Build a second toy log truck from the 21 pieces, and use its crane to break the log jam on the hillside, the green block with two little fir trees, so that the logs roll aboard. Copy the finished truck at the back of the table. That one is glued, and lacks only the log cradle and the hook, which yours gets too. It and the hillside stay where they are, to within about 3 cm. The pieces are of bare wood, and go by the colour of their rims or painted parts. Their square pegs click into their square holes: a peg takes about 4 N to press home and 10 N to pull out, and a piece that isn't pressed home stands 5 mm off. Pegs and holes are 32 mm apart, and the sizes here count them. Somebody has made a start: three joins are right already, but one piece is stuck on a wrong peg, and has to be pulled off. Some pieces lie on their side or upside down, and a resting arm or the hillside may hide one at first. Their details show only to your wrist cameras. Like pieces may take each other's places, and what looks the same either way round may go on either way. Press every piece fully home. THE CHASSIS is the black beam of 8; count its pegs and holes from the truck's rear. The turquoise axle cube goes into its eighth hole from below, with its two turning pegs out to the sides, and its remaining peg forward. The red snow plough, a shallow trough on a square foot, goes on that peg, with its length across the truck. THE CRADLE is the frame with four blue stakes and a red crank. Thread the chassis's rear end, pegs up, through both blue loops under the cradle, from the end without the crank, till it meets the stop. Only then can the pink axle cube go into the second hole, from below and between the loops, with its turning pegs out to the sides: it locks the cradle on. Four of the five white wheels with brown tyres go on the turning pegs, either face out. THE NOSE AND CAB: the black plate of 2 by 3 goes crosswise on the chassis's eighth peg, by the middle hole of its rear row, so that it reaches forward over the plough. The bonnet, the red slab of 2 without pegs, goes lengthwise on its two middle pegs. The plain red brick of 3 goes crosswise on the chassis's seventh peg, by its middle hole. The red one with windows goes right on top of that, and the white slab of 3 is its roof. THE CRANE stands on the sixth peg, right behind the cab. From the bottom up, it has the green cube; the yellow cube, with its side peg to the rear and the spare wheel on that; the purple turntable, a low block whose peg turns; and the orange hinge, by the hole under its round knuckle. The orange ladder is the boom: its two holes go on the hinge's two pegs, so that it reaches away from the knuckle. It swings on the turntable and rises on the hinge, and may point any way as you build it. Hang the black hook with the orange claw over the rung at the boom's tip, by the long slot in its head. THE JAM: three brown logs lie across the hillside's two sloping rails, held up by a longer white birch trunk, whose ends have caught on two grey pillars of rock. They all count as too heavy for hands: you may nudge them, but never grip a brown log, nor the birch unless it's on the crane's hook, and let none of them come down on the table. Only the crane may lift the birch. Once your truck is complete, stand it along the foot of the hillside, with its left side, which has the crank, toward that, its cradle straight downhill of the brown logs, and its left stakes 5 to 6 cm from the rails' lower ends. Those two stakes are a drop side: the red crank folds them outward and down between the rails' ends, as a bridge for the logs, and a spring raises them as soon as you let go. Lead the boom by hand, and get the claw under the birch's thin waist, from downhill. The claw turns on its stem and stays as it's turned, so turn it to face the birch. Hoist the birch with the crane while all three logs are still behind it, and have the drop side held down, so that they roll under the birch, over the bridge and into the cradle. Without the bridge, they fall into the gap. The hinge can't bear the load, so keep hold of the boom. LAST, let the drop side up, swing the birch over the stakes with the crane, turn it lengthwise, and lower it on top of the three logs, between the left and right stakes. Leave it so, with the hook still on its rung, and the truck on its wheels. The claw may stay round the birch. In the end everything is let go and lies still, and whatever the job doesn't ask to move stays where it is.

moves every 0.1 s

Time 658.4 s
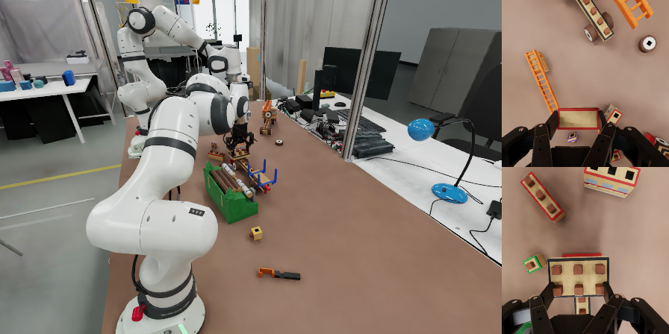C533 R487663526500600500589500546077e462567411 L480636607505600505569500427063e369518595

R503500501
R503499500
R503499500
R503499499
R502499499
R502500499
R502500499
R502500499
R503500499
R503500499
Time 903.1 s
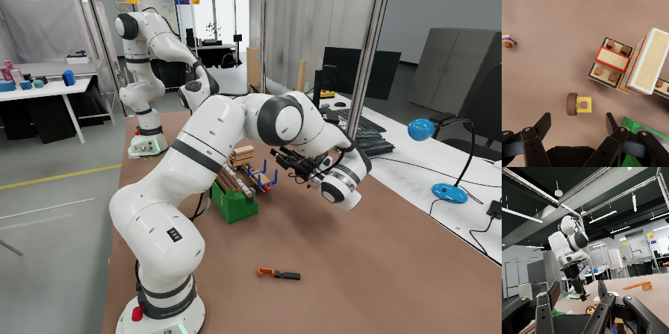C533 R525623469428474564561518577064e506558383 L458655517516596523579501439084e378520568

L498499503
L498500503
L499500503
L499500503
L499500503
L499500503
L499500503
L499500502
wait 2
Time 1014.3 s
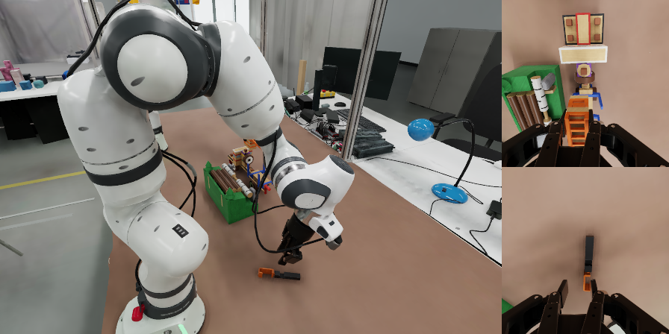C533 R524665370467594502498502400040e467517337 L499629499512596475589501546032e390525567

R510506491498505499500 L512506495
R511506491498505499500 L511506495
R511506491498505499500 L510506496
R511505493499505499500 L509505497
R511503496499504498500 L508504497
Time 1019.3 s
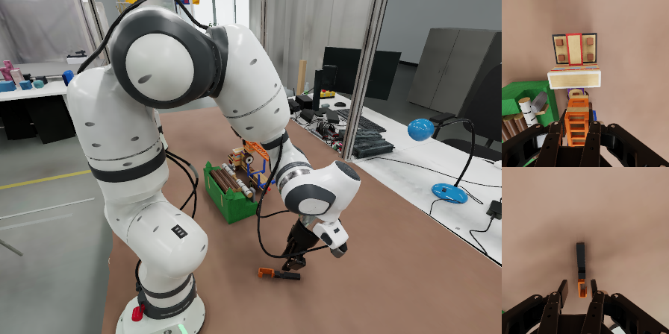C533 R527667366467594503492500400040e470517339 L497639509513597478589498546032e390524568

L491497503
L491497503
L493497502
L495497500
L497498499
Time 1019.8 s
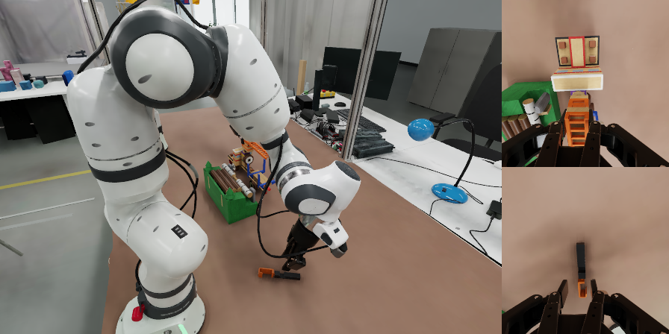C533 R527667366467594503492500400040e470517339 L495638510513596476589499545032e388523569

L498499498
L498500498
L498500498
L498500498
L499499498
L499499498
L499499498
L499499498
L499499498
L499499498
hold
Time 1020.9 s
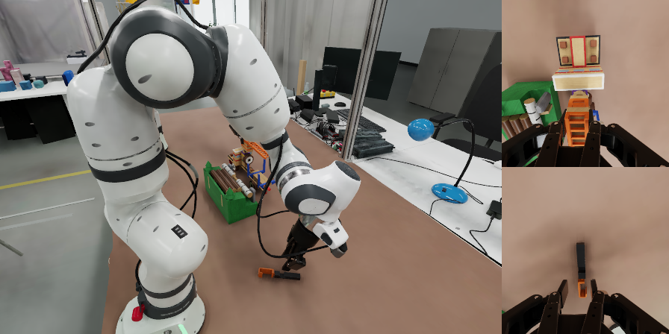C533 R527667366467594503492500400040e470517339 L495638510513596476589500545032e388523569

hold
hold
L500501500
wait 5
L500502500
L500503500
L500503500
L501503500
L501502500
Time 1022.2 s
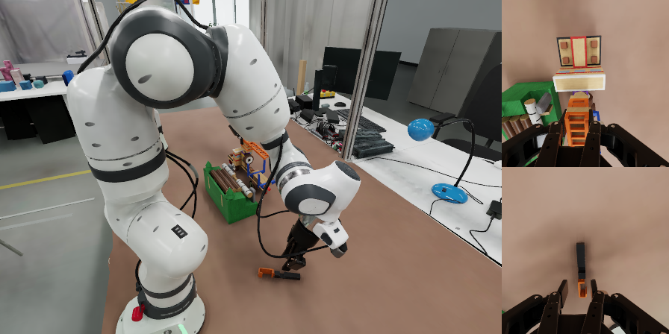C533 R527667366467594503492500400040e470517339 L495639510513596476589500545032e388523569

hold
hold
hold
hold
hold
hold
hold
hold
hold
hold
L501501499
L501501499
L501501499
L501501499
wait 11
L501501499
L501502499
L500502499
hold
hold
hold
hold
L501502500
L501503500
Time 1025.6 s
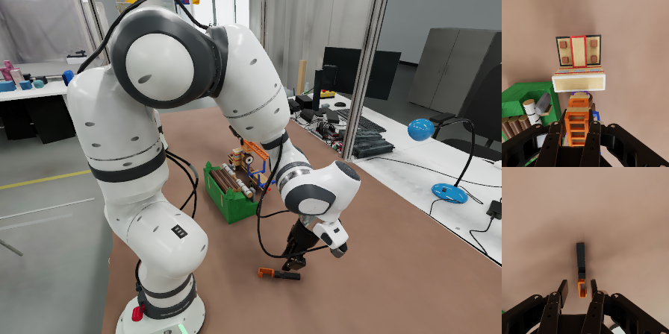C533 R527667366467594503492500400040e470517339 L495639510513596476589500545032e389523569

L500503500
L500502500
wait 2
L500502500
L500504500
L500504500
L500503500
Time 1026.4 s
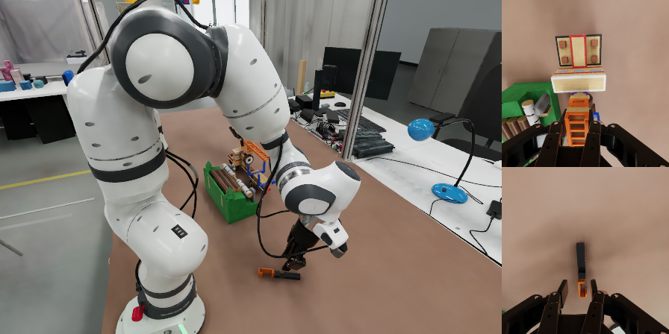C533 R527667366467594503492500400040e470517339 L495641509513596476589500545032e389524569

hold
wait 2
L499503501
L499506501501501501490
L498508502
L498510502
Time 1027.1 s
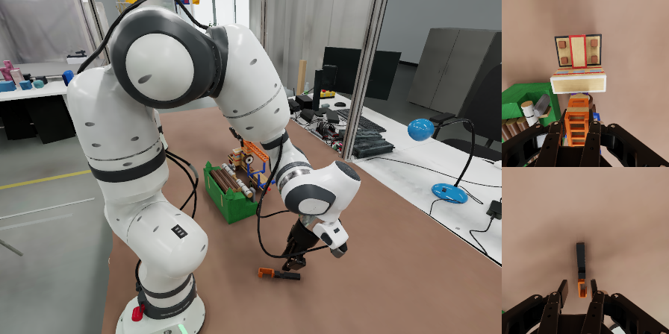C533 R527667366467594503492500400040e470517339 L495641509512596476589500545032e390524569

L497512502
L496514502501501502490
L496514502
L497512502
L497510502
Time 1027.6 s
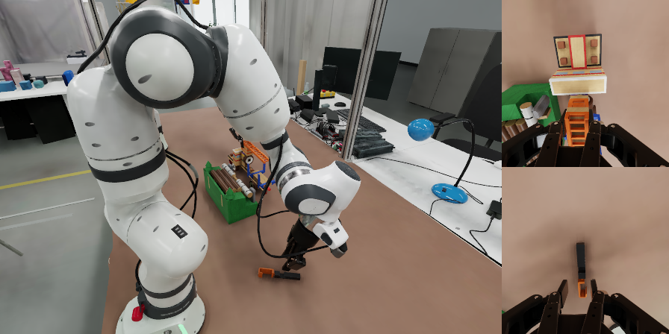C533 R527667366467594503492500400040e470517339 L495643509512596476590500544032e391524568

L496510503
L496510503
L496510503
L496510503
L496510503
L496510503
L496510503
L496510503
L496510503
L496510503
L496510503
L496510503
L498505502501500502532
L500500501501500502532
L500500501501500502532
L501498501501500501523
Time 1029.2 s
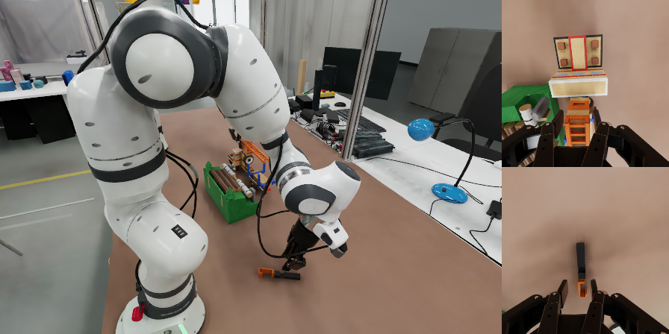C533 R527667366467594503492500400040e470517339 L495644509511596476590500544055e391525568

L501490502501500501514
L500485503
L499478505
L497473507
L495465510
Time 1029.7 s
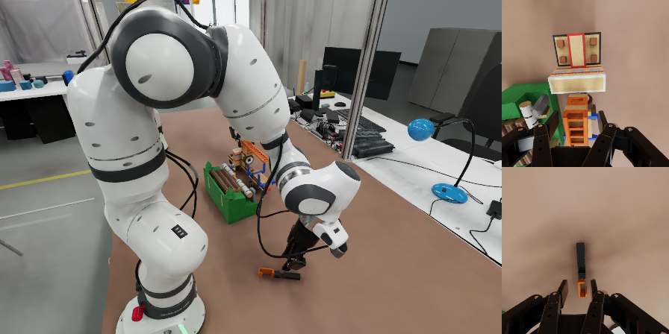C533 R527667366467594503492500400040e470517339 L496642509511596476590501544064e391525568

L493458513
L491456515
L490457516
L491468514
L492478512
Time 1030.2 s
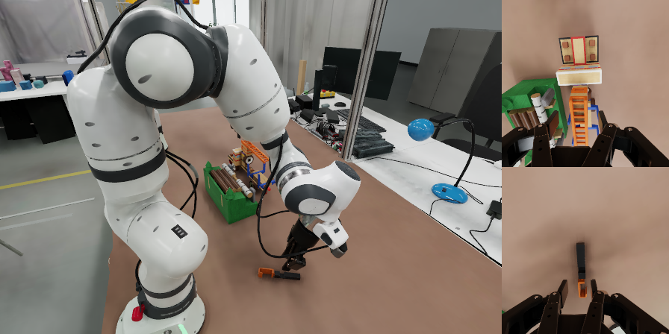C533 R527667366467594503492500400040e470517339 L495631510511596474590501544064e386522571

L493486511503499501500
L494491510503499501500
L494492510503499501500
L494492510503499501500
L494492510503499501500
L494492510503499501500
L495491509
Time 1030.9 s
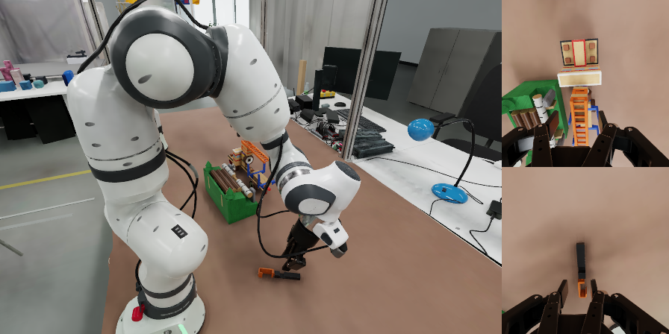C533 R527667366467594503492500400040e470517339 L494630511511596475590501543064e385522571

L496492506
L497495503
L497498502
L497500501
L498501501
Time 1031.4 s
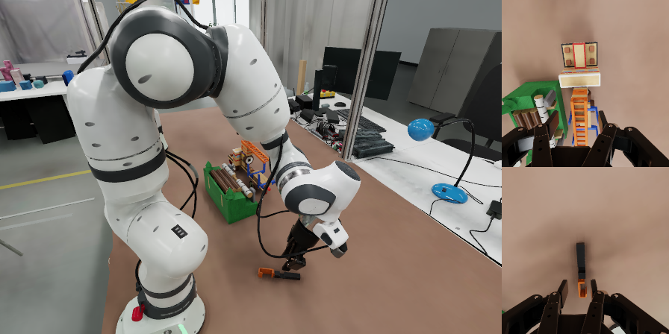C533 R527667366467594503492500400040e470517339 L494628513510597477590501544064e384521572

L498501501
L498500501
L498500501
L498500501
L498500501
L498500501
L498500501
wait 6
R497508500
R494516500
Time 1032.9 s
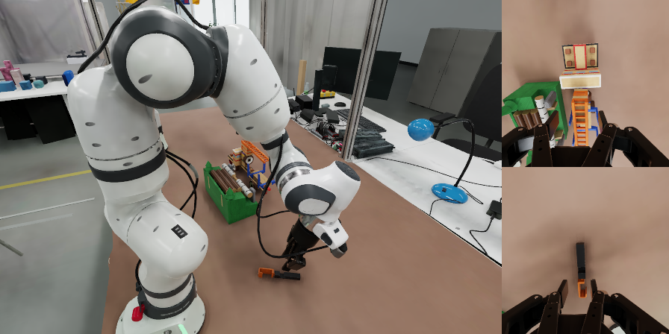C533 R527667366467594503491500400040e470517340 L493628513510597477590501544064e383521572

R492523500
R490527500
R491523499
R492520499
R493517500
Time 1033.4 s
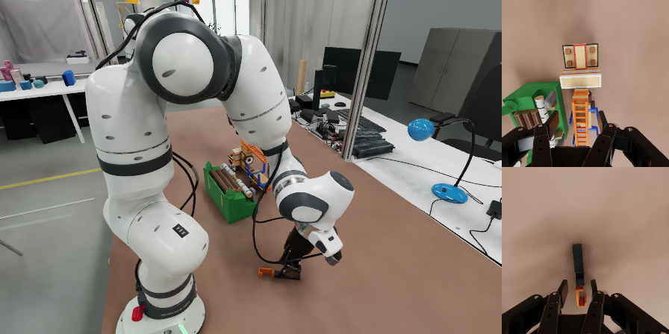C533 R524674366467594502490498401040e474519345 L493628513510597477590501544064e383521572

R493514502502497499500
R494512502502497499500
R494511502502497499500
R494511502
R494509501
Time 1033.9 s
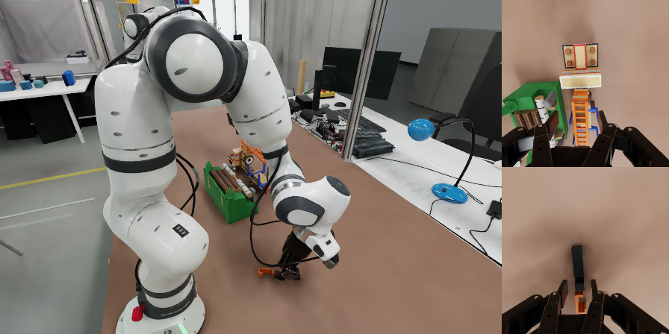C533 R523678366467594502491499400040e476520349 L493628513510597477590501544064e383521572

R494509501
R494508501
R495506502
R495505502
R496503502
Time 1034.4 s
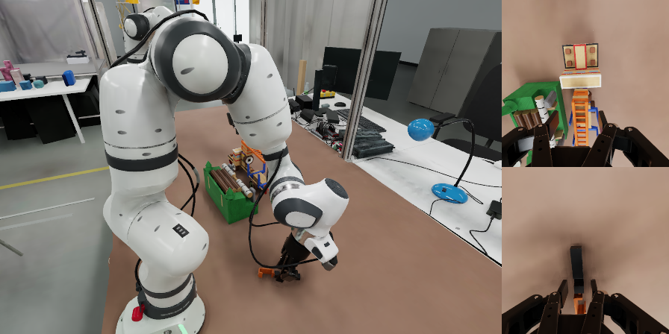C533 R523680366467594502491499400040e477520350 L493628513510597477590501544064e383521572

R496503502
R496502502
R496502502
R496502502
R496502502
R496502502
R496502501
R497501500
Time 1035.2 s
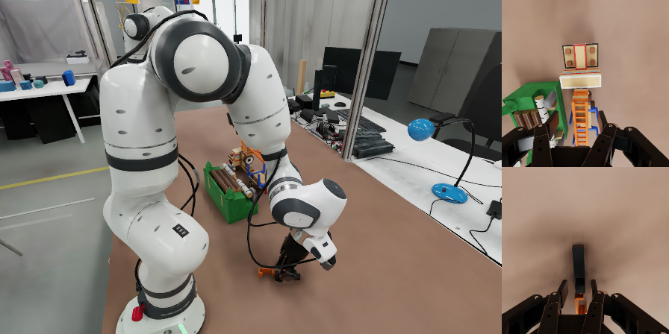C533 R522680367467594502493500400040e477520351 L493628513510597477590501544064e383521572

hold
hold
R500499499501501500460
R500499499500501500460
R500499499500500500462
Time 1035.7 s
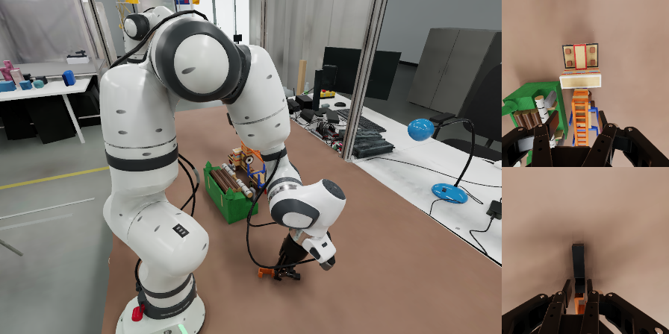C533 R522680367467595502493500400028e477520351 L493628513510597477590501544064e383521572

R501499499500500500472
R501499499500500500482
R501499499500500500485
R501499499500500500485
R501499499500500500485
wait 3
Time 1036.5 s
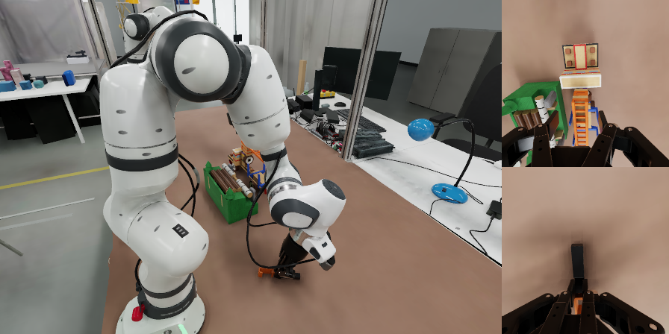C533 R522681367467594502493500400015e477520351 L493628513510597477590501544064e383521572

hold
R501496499
R501493499
R500486499
R500479500
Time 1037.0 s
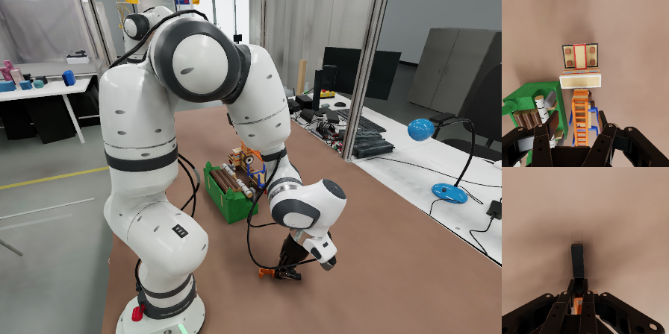C533 R522680366468595501494499400015e476520349 L493628513510597477590501544064e383521572

R499469502
R496461502
R495455502501502501490
R495453502502503501490
R494464501502503501490
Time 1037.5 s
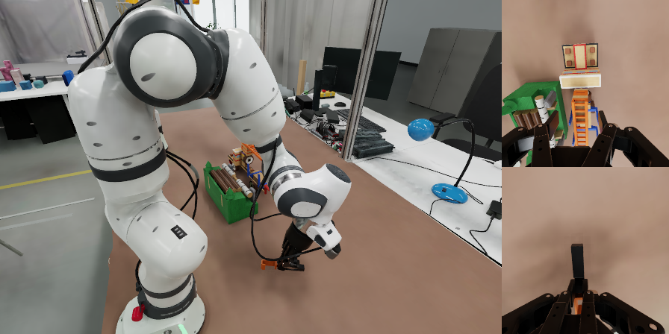C533 R524669367469595501495500400015e469517339 L493628513511597477590501544064e383521572

R493476500501503502490
R492487499
R491495498
R492498497
R492498497
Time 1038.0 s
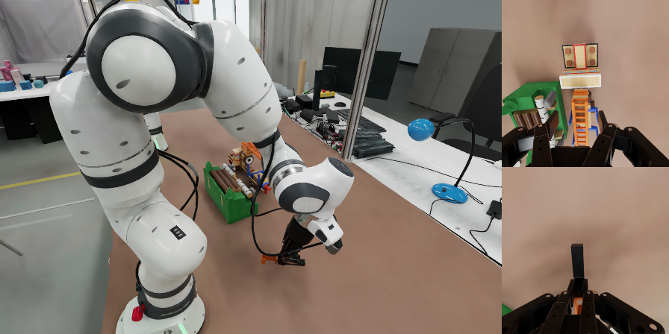C533 R524665367469595503493501400015e466516335 L493628513511597477590501544064e383521572

R493498498
R493497498
R493497498
R493497498
R493497498
R494497498
R495497499
R496497500
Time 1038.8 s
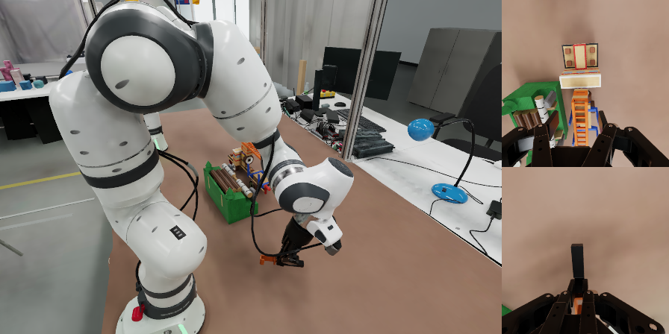C533 R523665366467594502493500400015e465516334 L493628513511597477590501544064e383521572

R497498501
R497498501
R497498501
R497498501
R497498501
R497498501
R498498501
R498499502
R499499502
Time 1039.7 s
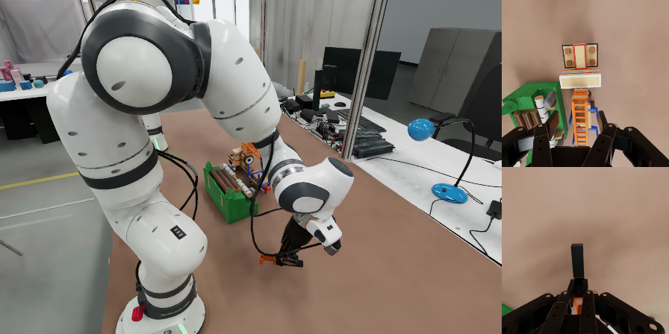C533 R522664366467594503492500400015e465516334 L493628513511597477590501544064e383521572

hold
hold
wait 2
R498492507500497498490 L500499502499504498470
R496483514500495497490 L500497504498508497470
R493474524501493496490 L500495507497512495473
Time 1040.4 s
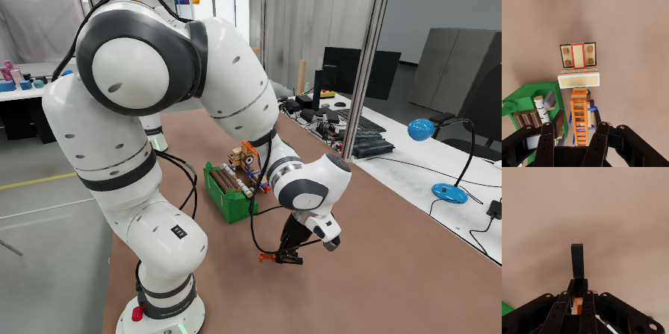C533 R522662368468595501495499400015e463516332 L494628513512597477591499541045e383521572

R491467532501491495490 L498494510496515494484
R489464536501490494490 L496492512495516493494
R488465538501489493490 L494491514495517493500
R488468539501488493490 L491490515495518493500
R488470540501487493490 L490489515494518492500
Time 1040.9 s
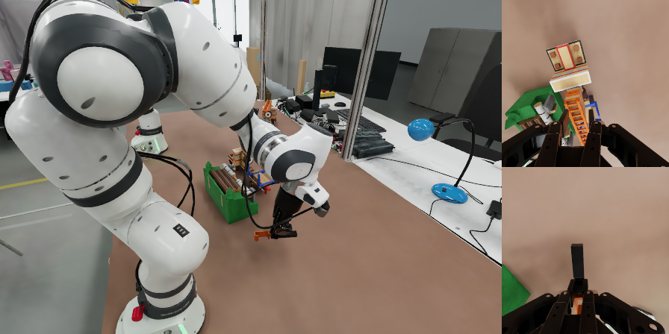C533 R518650381475597498509501400015e455516325 L496626516514595471597493523034e382520573

R491480528501491495490 L490491511495513494500
R492481528501491495490 L490491511495513494500
R493480531500490495490 L489491511495514494500
R492477537500488494490 L490490512495516493500
R494482530500490495490 L490491511496512494500
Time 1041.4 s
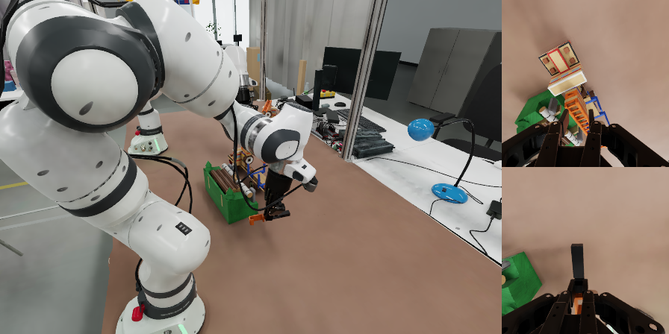C533 R514643393483598498521502402015e451516321 L496624519515592465599487506034e380519575

R494482532500490495490 L490491511496512494500
R494482534500489494490 L489490511495514494500
R492479540500487494490 L489489511494516493500
R494484532500490495490 L488491510495512495500
R493484534500490495490 L487491510495513496500
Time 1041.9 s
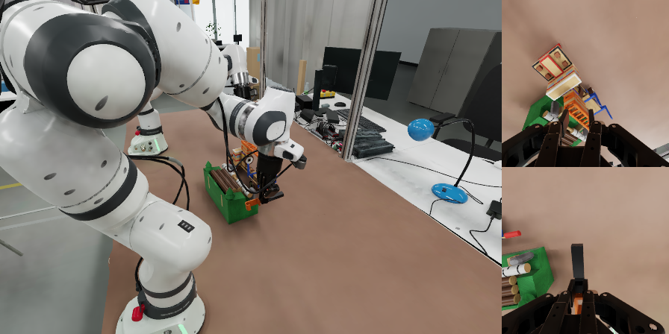C533 R511636405490599498534502406015e450516321 L497622522517590460597479493034e379519577

R493484536500489495490 L486490510495515495500
R492482542501487494490 L486489510494517495500
R494486534500489495490 L486490509495513496500
R493487537500489495490 L486489509495513496500
R493489540500488495490 L486489508494515495500
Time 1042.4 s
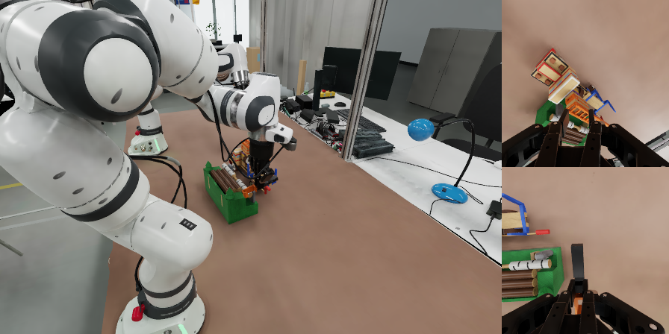C533 R508630415497600499544501410015e450516322 L497620525516588456594473480034e378519578

R491488546501486494490 L486488508494517495500
R494493538500489495490 L487489507494513496500
R494494541501488495490 L488488507494514496500
R495495545501487495490 L489487506493515495500
R493494552502485494490 L489485507493517494500
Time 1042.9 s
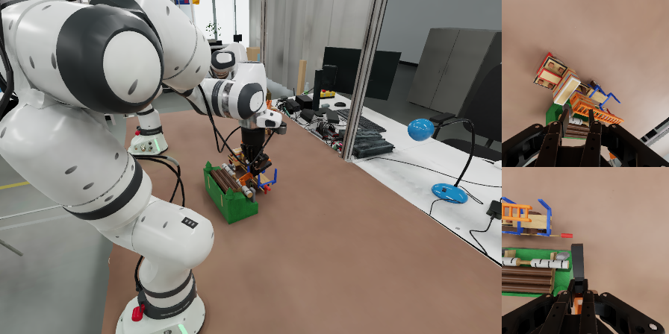C533 R503624427504600502556499417015e450516325 L495619529513586450587466464034e377518579

R495497544501487495490 L491486505494513495500
R493499546501486495490 L492485505494514495500
R493499549502485495490 L492485504493515495500
R491498555503483495490 L492484505492517494500
R493500545502486496490 L493486504493513495500
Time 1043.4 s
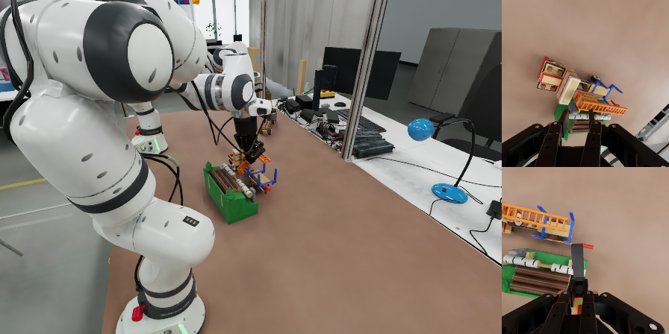C533 R500620439511599507566498425015e451515329 L495617532510584446579460453034e377518580

R492501546502485496490 L494486504493514495500
R492501549502484495490 L494486504493515495500
R490500556503482495490 L495485504492517494500
R491503546502486496490 L496488503493513495500
R490505548502486496490 L497489503493514495500
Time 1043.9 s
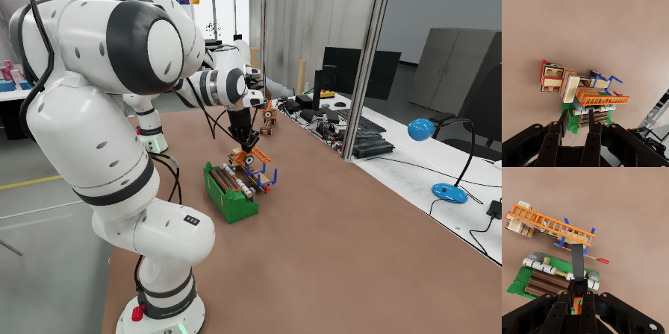C533 R497616454516598514577496436015e452515335 L494614535506581442567453442034e378518581

R490506551502484496490 L497489503493515494500
R488505557503482495490 L498488504492517494500
R490507547502485497490 L499489502493513495500
R489508549502485497490 L499489503492514495500
R488509551503484496490 L498488503492515495500
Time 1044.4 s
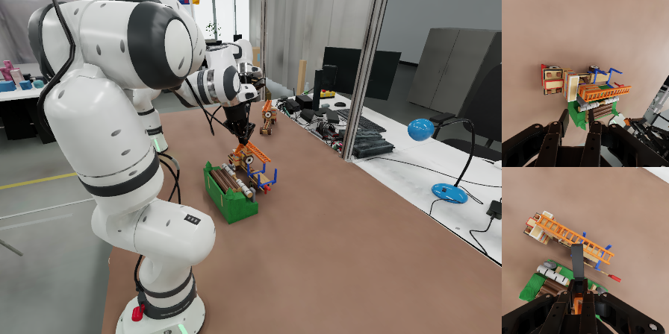C533 R493615467520596521585494447015e453516342 L493612538502579439554448434034e379519582

R486508558504482495490 L498487504492517494500
R488510547502486497490 L499488502493513495500
R487512549502485497490 L499488503492514495500
R488513552503484496490 L498487503492516494500
R486513558504482496490 L498486504492518494500
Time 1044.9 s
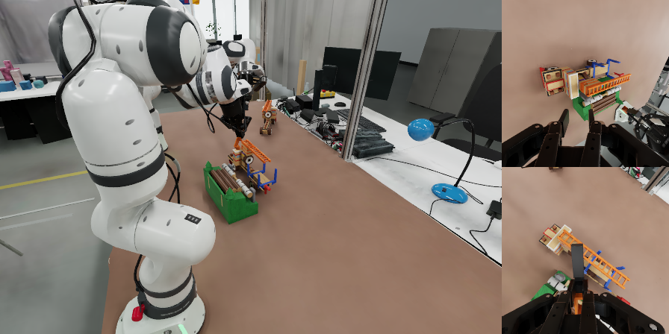C533 R490614481522593529591491460015e455517350 L493610541496577436539442428034e382520582

R488514547503485497490 L499488503493513495500
R487517549503485497490 L499488504493514495500
R487518552504484497490 L498488504492515495500
R484519557505482496490 L498487506492517494500
R487519547503486498490 L499488505493513495500
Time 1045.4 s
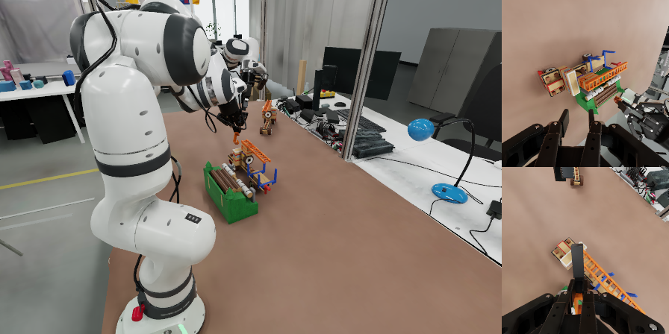C533 R486615495522590538596488474015e457519358 L493608543490574434523437426034e386521583

R488524543502487498490 L499487507493517494500
R489528541502487498490 L497485508492521492500
R490527538502488498490 L497484511491525491500
R490527534502490499490 L497484515492526490500
R492522526501492500490 L498486515493524491500
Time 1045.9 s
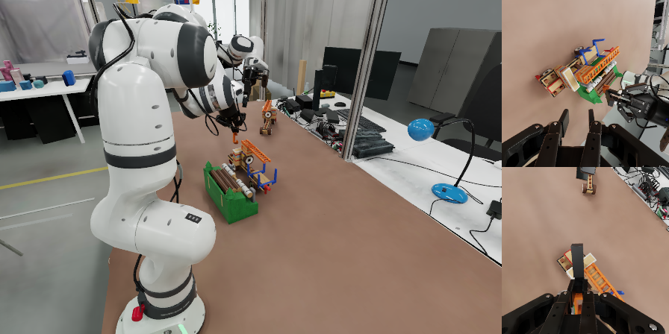C533 R483619504521588543597486483015e459521366 L493604547482571432499431428034e391523584

R494518520500494500490 L498487514494522492500
R495514516500495500490 L495491499495516495500
R495512513500495500490 L491494486496511497500
R495513512500496501490 L486497471497507499500
R495513511500496501490 L483498464497506499500
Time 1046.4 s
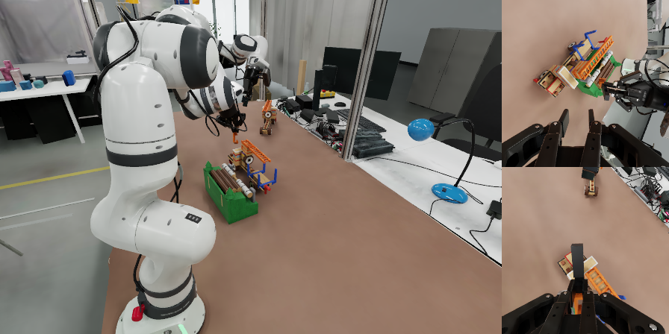C533 R483620506520587544598485484015e459522368 L492603545476571433486430430034e394525583

R495514511499496501490 L482498463497504499500
R495514511499496501490 L483499467497502499500
R495514511499496501490 L484497473
R495514511499496501490 L485495477497499499500
R495514510499496501490 L486493480497498499500
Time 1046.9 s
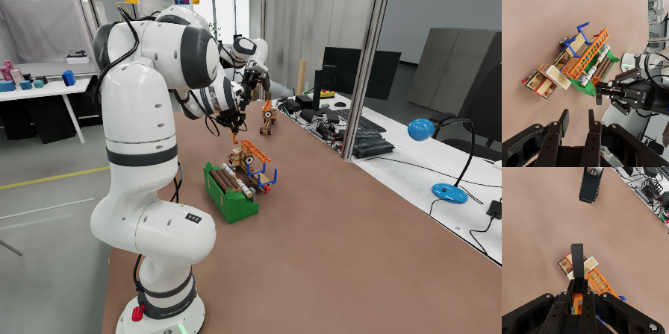C533 R483620507520587544598485485015e459522368 L489606535473571435483430431034e393524581

R496513510499497501490 L487492482497498499500
R497510508 L488491484496498499500
R499506506 L488491484496498499500
R499503504 L489492484496498499500
R499502503 L489492483496498499500
